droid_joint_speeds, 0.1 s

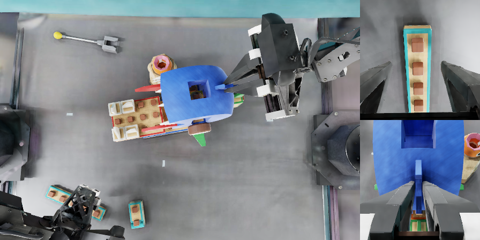R joints -33 -20 31 -139 -50 117, 108 -117 255, -13 71 -69, 98 19 1, 6. L joints -31 1 37 0 37 -10, -166 202 54, -2 0 -100, -93 36 2, 51. Camera -13 -23 721, 12 0 -99, 2 -100 0

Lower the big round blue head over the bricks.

[0.00, 0.02, 0.06, 0.05, 0.05, -0.07, 1.00, 0.00, 0.00, 0.00, 0.00, 0.00, 0.00, 0.26]
